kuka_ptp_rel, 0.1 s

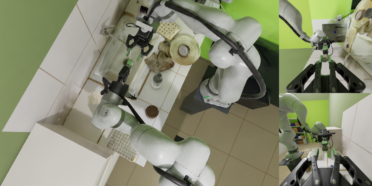R joints 19 7 -38 -129 79 74 -135, 483 -117 378, 0 100 0, 100 0 -1, 57. L joints 14 2 -22 -133 -96 96 -132, 480 -78 379, 0 -100 0, 0 0 -100, 27. Camera 283 209 1526, 8 -15 -99, -90 -45 0

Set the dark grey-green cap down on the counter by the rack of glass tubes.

R: PTP_REL {A1 0.28, A2 -0.24, A3 0.21, A4 -0.24, A5 0.24, A6 0.44, A7 0.04}
R: GRIP(56.9)
L: GRIP(0.0)
